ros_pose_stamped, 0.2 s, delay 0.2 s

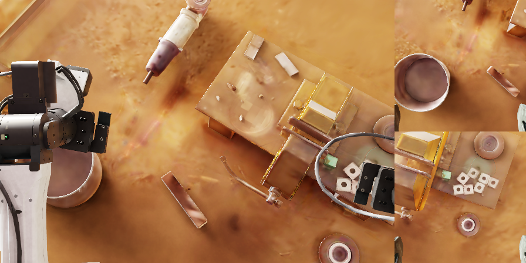R 268 -278 420, 45 -1 -89, -3 -100 -1, 98. L 271 275 415, 44 -1 -90, 1 -100 1, 98. Camera 4 6 1226, 34 7 -94, 20 -98 0
right_pose: {position: {x: 0.2675, y: -0.2778, z: 0.4197}, orientation: {x: -0.973, y: 0.013, z: -0.230, w: 0.000}}
right_gripper: {position: 0.0982}
left_pose: {position: {x: 0.2711, y: 0.2751, z: 0.4152}, orientation: {x: 0.975, y: 0.006, z: 0.224, w: 0.006}}
left_gripper: {position: 0.0982}

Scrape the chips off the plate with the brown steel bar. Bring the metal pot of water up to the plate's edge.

right_pose: {position: {x: 0.2559, y: -0.2326, z: 0.3860}, orientation: {x: -0.968, y: -0.047, z: -0.245, w: 0.023}}
right_gripper: {position: 0.0594}
left_pose: {position: {x: 0.2736, y: 0.2973, z: 0.3873}, orientation: {x: 0.973, y: -0.027, z: 0.228, w: 0.013}}
left_gripper: {position: 0.0491}
